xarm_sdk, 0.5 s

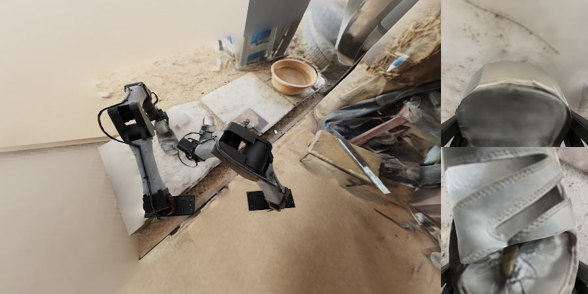R 309 71 46, 60 -14 -79, -25 -97 -1, 95. L 460 348 48, -16 -8 -98, 44 -90 0, 81. Camera 11 23 714, 39 -5 -92, -6 -100 3
right.set_servo_cartesian([308.5, 70.5, 46.3, -179.0, -38.0, -15.1])
right.set_gripper_position(820)
left.set_servo_cartesian([459.6, 347.8, 47.7, 180.0, 10.0, 26.4])
left.set_gripper_position(705)

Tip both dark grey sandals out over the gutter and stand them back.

right.set_servo_cartesian([304.1, 73.7, 24.0, -181.5, -41.4, -10.3])
right.set_gripper_position(468)
left.set_servo_cartesian([454.4, 349.7, 24.3, 180.7, 12.2, 29.9])
left.set_gripper_position(350)
